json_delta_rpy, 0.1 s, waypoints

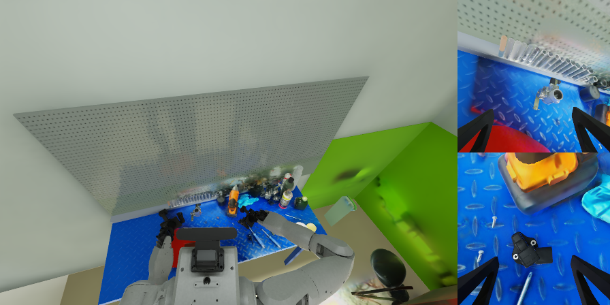R 515 -200 44, 30 46 -84, 82 -57 -1, 83. L 452 258 211, 80 2 -60, 32 -86 40, 89. Camera -51 -47 1318, 70 -2 -72, -1 -100 2

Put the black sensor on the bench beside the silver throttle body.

{"right": {"position": {"x": 6.1, "y": 15.9, "z": -28.1}, "rotation": {"roll": 0.2, "pitch": -0.8, "yaw": -0.1}}, "left": {"position": {"x": 0.1, "y": 0.1, "z": -3.8}}}
